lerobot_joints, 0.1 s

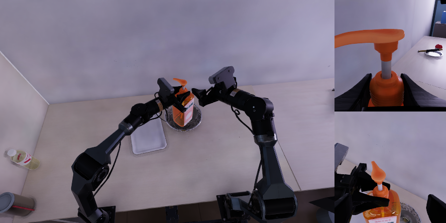R joints 8 71 -91 39 55 -38, 351 -177 479, 77 51 -37, 55 -84 -1, 87. L joints -36 107 -95 80 -22 -74, 414 -121 379, 50 -86 -7, -86 -51 2, 35. Camera -102 -15 999, 56 -3 -83, -9 -100 -3
{"right_j1.pos": 7.8, "right_j2.pos": 71.2, "right_j3.pos": -91.2, "right_j4.pos": 39.4, "right_j5.pos": 54.7, "right_j6.pos": -38.2, "right_grip.pos": 86, "left_j1.pos": -36.4, "left_j2.pos": 106.7, "left_j3.pos": -94.9, "left_j4.pos": 79.8, "left_j5.pos": -21.8, "left_j6.pos": -73.5, "left_grip.pos": 34}

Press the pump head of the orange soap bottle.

{"right_j1.pos": 6.4, "right_j2.pos": 69.0, "right_j3.pos": -90.4, "right_j4.pos": 40.2, "right_j5.pos": 53.5, "right_j6.pos": -37.5, "right_grip.pos": 100, "left_j1.pos": -33.2, "left_j2.pos": 100.9, "left_j3.pos": -85.9, "left_j4.pos": 69.2, "left_j5.pos": -19.0, "left_j6.pos": -62.0, "left_grip.pos": 0}
